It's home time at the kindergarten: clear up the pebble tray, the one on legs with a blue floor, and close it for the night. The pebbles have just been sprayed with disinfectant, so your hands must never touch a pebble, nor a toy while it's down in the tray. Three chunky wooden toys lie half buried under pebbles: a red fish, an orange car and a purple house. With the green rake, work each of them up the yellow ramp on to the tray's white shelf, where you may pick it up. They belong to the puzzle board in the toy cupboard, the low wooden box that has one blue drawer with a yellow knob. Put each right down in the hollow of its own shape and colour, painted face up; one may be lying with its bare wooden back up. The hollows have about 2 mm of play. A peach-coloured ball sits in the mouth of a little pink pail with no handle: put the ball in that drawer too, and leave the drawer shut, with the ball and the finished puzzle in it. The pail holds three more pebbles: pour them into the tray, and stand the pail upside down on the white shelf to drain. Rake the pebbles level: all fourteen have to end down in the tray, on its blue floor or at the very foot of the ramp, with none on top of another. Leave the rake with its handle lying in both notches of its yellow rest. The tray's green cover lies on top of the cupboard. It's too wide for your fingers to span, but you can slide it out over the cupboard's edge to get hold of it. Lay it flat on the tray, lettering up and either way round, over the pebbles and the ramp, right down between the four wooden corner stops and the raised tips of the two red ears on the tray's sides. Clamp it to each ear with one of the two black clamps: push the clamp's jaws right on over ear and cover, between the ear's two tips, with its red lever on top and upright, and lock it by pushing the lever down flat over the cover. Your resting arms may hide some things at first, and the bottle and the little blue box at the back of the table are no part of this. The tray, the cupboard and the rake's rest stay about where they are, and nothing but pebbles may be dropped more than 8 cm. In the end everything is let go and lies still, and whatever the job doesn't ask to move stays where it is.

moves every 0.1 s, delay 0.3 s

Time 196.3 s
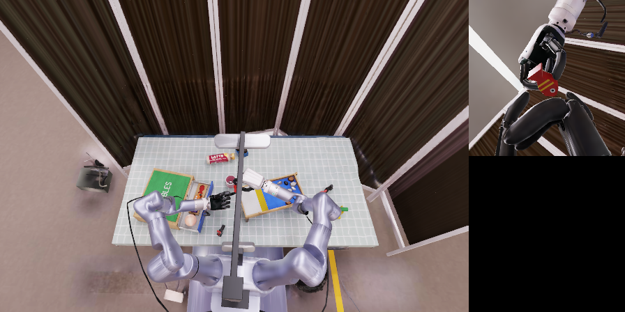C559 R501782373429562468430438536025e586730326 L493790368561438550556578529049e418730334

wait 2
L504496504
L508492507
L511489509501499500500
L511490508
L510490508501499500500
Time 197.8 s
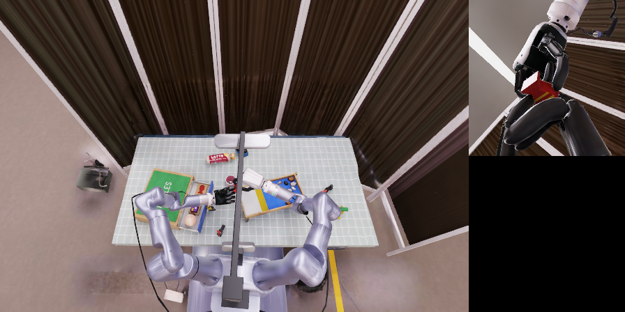C559 R501782373428562468430438536025e586730326 L499784373560438550555578531031e420725336

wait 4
R500500500500500500525
R500500500500500500525
R500500500500500500518
R500499500500500500505
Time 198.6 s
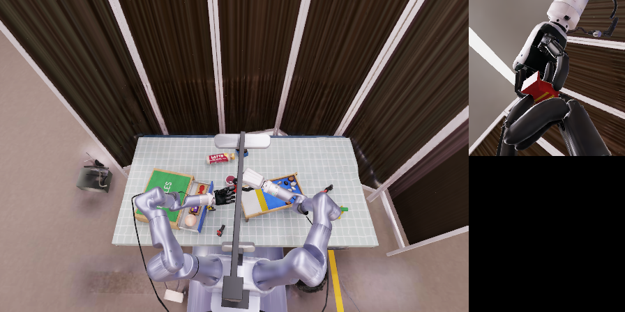C559 R501782373428562468430438536025e586730326 L499784373560438551555578531031e420725336

hold
hold
hold
hold
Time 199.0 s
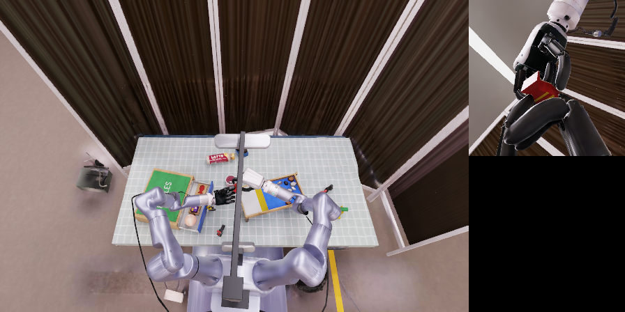C559 R501782373428562468430438536038e586729326 L499784373560438551555578531031e420724336

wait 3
R512492505 L496504496501500502490
R523484510499501500500 L492508491503500505490
R528481513 L490510490503499506490
R532490510498507501515 L495504495505498509490
R535499508497512501515 L499499498507497512490
R525502505496509501509 L501496501504498508490
R525505505496510502515 L502496501504498508490
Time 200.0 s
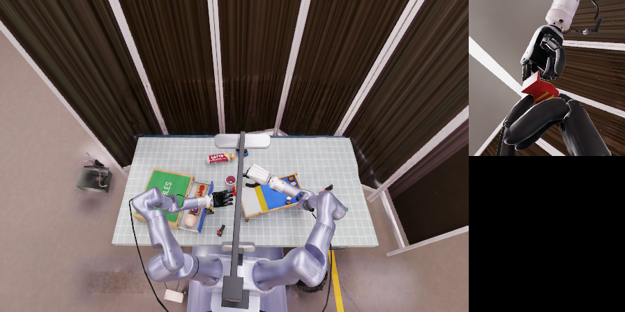C559 R509776377427561469432438539041e590725325 L496787369564439547549580536031e418723335

R530509505495514503515 L504495500508498512490
R525509504495511502509 L502495501505497509490
R524507504495511502516 L502495502504497509490
R530508505494514503515 L504494501507498512490
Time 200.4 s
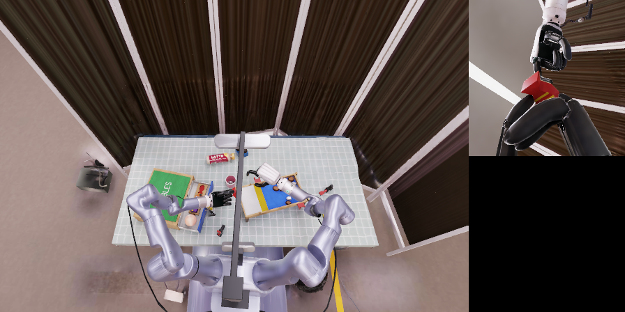C559 R521778379421558478440439552059e596724320 L497786368572445542536582545031e416715335

R525509504495511502509 L503493502504498508490
R525508504495511502516 L502495503504497509490
R529509505494514502515 L503495501508498513490
R525508504495512502509 L502495502505497509490
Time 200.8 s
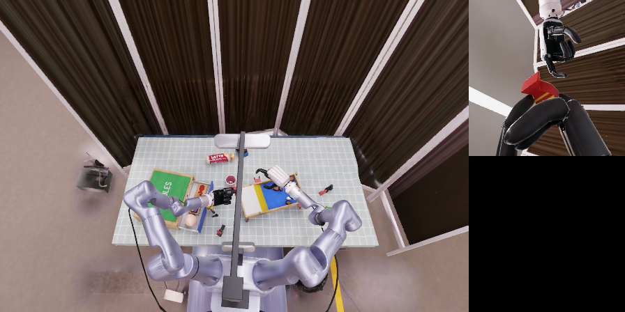C559 R532781381417554487453442566074e601726315 L498783368579452539523581554031e416707335

R524507504495511502505 L499497503504497509490
R530509505494514502500 L499498502505499513490
R525508504495512502500 L500497503504499510490
R524508503496511502500 L498498504504499510490
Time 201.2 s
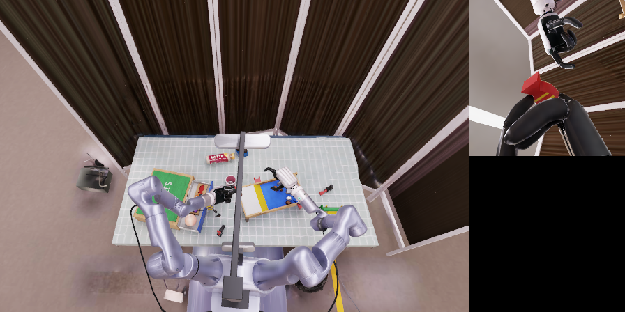C559 R542784382414551498466445577087e605726310 L500781368584460536510578561031e424699336

R529509505495514503500 L495500503505500513490
R524508504495511502500 L497498503504500510490
R523508503495511502500 L495500504503500510490
R530509505494514502500 L493502504504500514490
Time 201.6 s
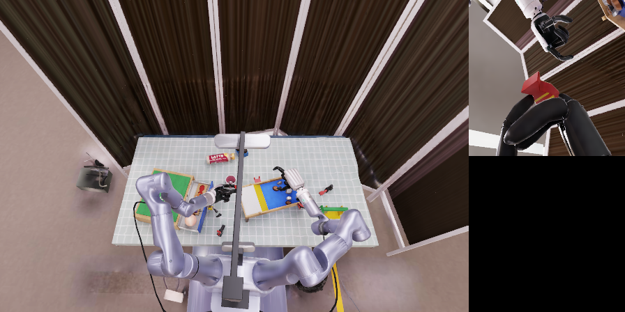C559 R553787384413548510482450585088e608727306 L499781369590472534497575567031e434690336

R525508504495511502500 L494501503503500511490
R524507504496511502500 L493502503502501511490
R529509505495514503500 L489505504502501514490
R524508503495512503500 L493503505502500511490
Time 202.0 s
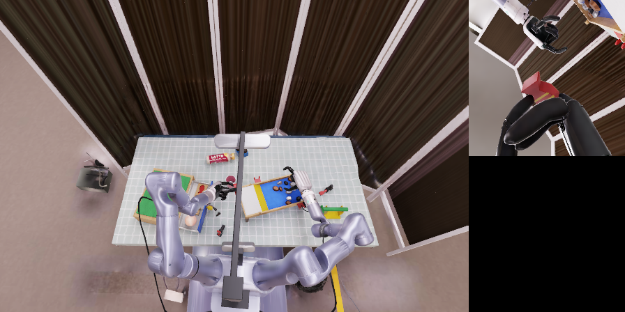C559 R563791386414547522499457590088e609727303 L498781370593485533486569571031e445683333

R523508503495511502500 L492504505501501511490
R528509505494514502500 L488507504501502515490
R524507504496511502500 L490505504501501511490
R523507504496511503500 L490506504501501511490
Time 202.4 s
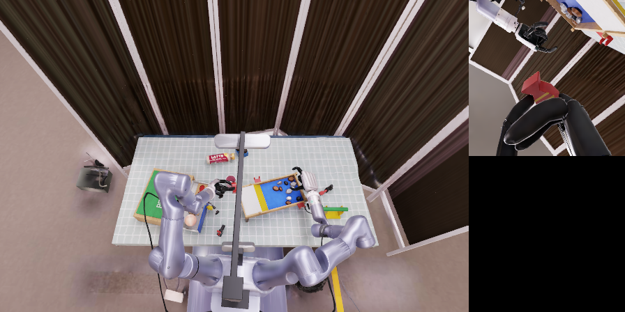C559 R573794387417546533515463592088e610727301 L494782372595499531476564573031e454678329

R530510505494514503500 L486509506501502515490e533499486
R523508504495511502500 L490506505500501512490
R522507504496511502500 L488507505500502512490
R528508506495514503500 L484509507500502515490
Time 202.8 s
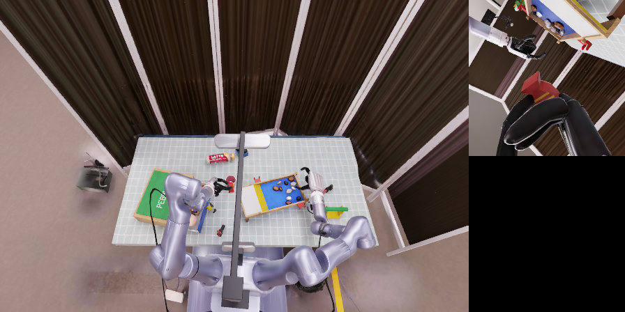C559 R584798389423546544533470590088e611727300 L490784374594516529467558575031e463676325

R522507504496511502500 L487507505500501512490
R521506505496510502500 L487508505499501512490
R528508506494513503500 L482511507498502515490
R523507505495511502500 L486508506499502511490
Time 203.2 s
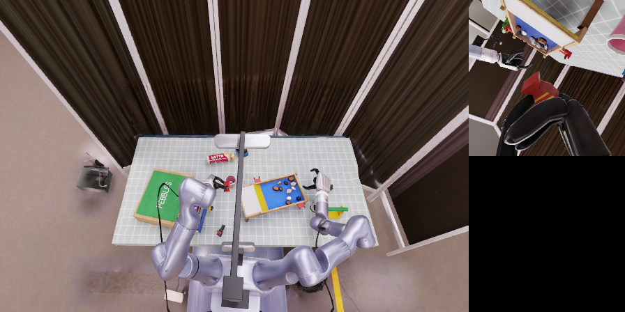C559 R595801390430547554549478584088e610727301 L485787377591533527459550576031e474677320

R523506506496511502500 L485509505499501512490
R528508507495514502500 L481511507498502516490
R523506505496511502500 L486508506499502512490
R520507506496510503500 L485509506499501512490
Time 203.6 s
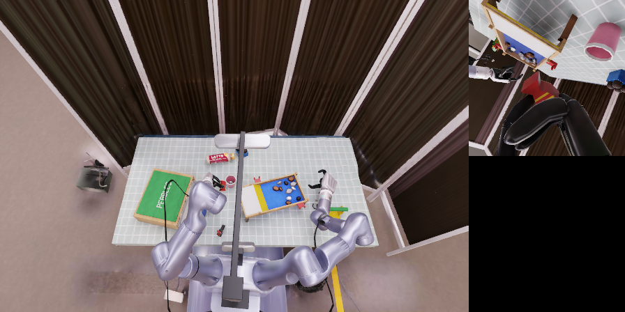C559 R605804392438549561563485576088e609726303 L480790379584548525453544576031e481681317

R528510506494514503500 L481512507498502516490
R522506506496511502500 L485508506499502512490
R520506506496511502500 L484508506499501512490
R527510506494514502500 L481511508498502516490
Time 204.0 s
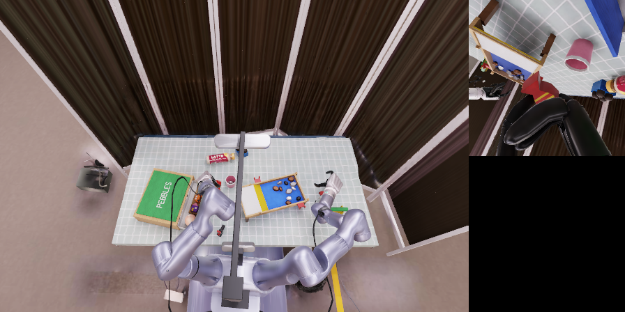C559 R616808393448552567576493565088e607725307 L473794382574564521447536577031e489688314

R522507506497511502500 L486508506499502512490
R506503504500504502500 L483509506499501513490
R498502501 L479512508498502517490
L477514509498503519490
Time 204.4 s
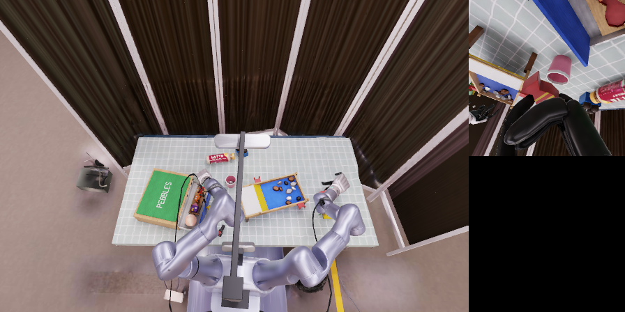C559 R627810395459556572586498550088e604726312 L467798385562576518443527578031e495698312

L474514509498502520490
L475515508498502520490e498533505
L476516507498502519490e493530508
L479521505497503516490
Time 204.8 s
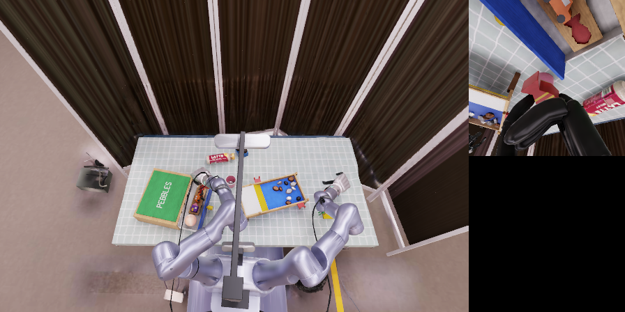C559 R628811396460555573587500549088e603726312 L460803389543589515441515579031e498710311

L483526504498502512490
L490526502499501507490
L495523499499500503490
L497519499e491510508
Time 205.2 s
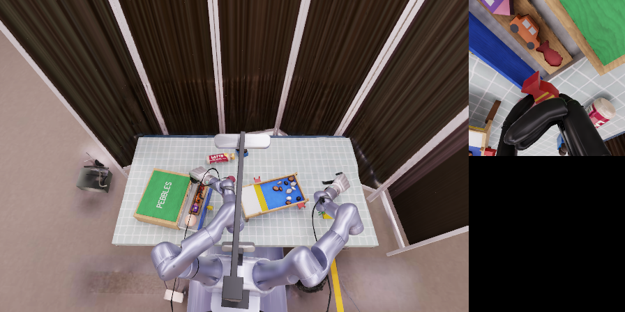C559 R628811396459556573587500549088e603726312 L452810392522597513441503581031e496724314

L497515500e491506508
L498511499
L499509500
L499509499
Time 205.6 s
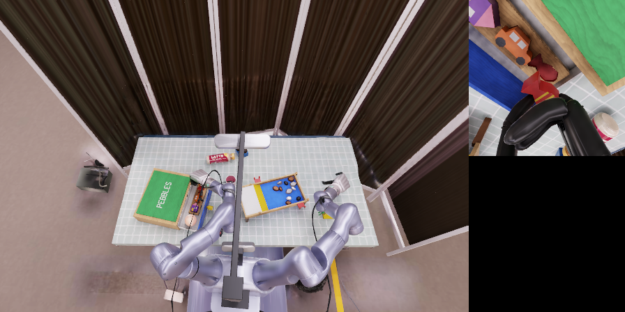C559 R628811396460556573587500549088e603726312 L450819392518598512441501581031e492732316

L499508499
L499507499e494501506
L499508499e493500507
L499506500
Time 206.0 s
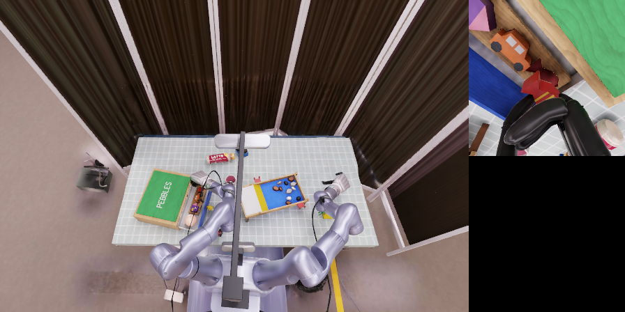C559 R628811396460556573587500549088e603726312 L450823392518598512441501581031e490734318

L499503500
hold
hold
hold
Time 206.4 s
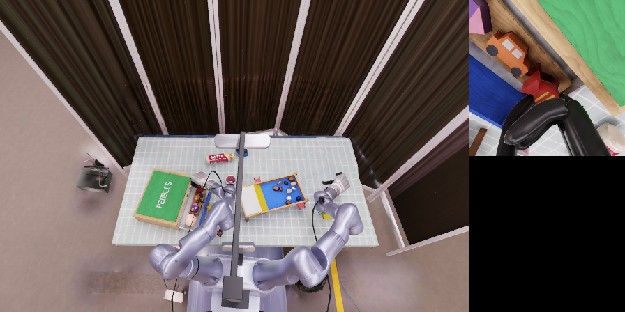C559 R628811396460556573587500549089e603726312 L450825392518598512442501581031e488735319

hold
L499502498502500501490
L498502496504500502490
L498502496
L499502498
L500503500
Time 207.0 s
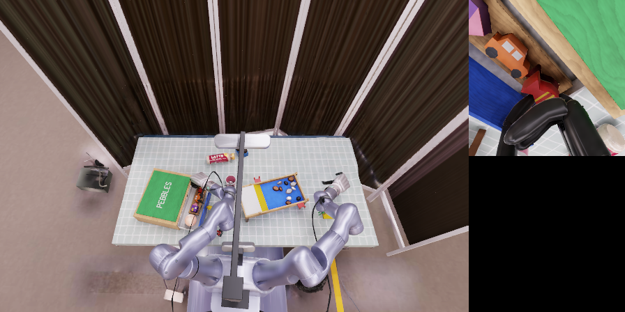C559 R628811396460556573587500549089e603726312 L450826392518597514441499581031e488736319

L500503500
L500503499
L500503499e495497507
L500502500e496497506
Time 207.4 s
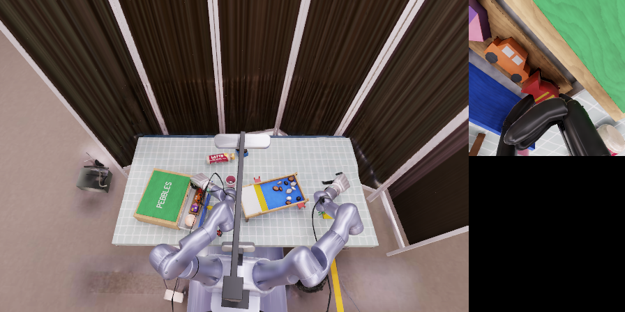C559 R628811396460556573587500549089e603726312 L449827391516597515442497581031e488736318

hold
hold
hold
hold
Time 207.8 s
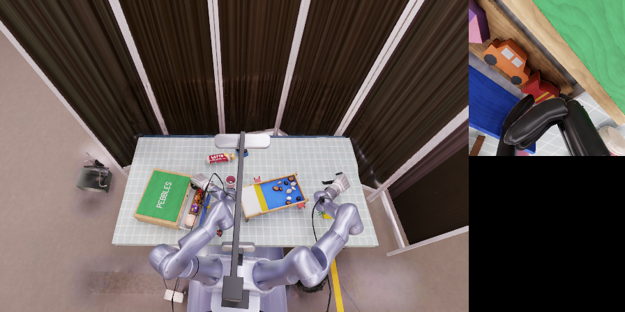C559 R628811396460556573587500549089e603726312 L449828391516597515442497581031e487736320

L500501500
hold
L500502500
L500502500
Le496498505
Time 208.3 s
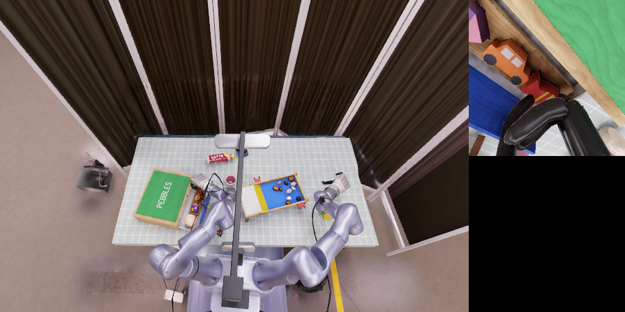C559 R628811396460556573587500549089e603726312 L449828391517597515441497581031e487736320

Le497497505
hold
hold
L500500500500500500520
